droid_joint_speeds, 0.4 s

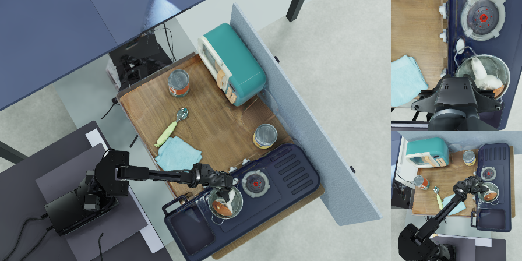R joints -28 17 11 4 63 -35, 312 -157 99, 0 0 -100, 8 -100 0, 22. Camera 174 -282 1475, 12 21 -97, 88 -48 0

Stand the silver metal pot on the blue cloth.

[-0.01, 0.00, 0.07, 0.02, -0.12, 0.01, 1.00]
